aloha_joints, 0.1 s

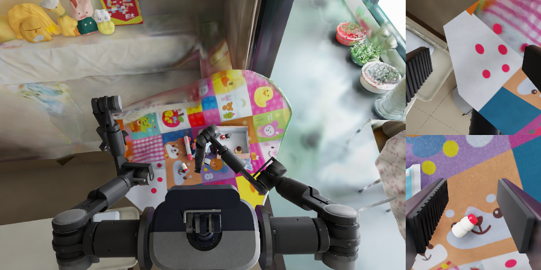R joints -53 108 52 -60 12 96 147, 433 32 98, 2 5 -100, -97 25 -1, 44. L joints -130 -104 90 -102 24 145 -33, 457 430 312, -6 6 -100, 67 -73 -8, 74. Camera -98 -9 1417, 49 1 -87, -1 -100 -2
[-2.276, -1.812, 1.568, -1.783, 0.413, 2.533, -0.572, 0.99, -0.932, 1.885, 0.903, -1.051, 0.205, 1.680, 2.562, 0.59]

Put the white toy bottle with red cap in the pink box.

[-2.276, -1.812, 1.568, -1.783, 0.413, 2.533, -0.572, 0.99, -0.917, 1.885, 0.864, -1.039, 0.223, 1.648, 2.443, 0.62]
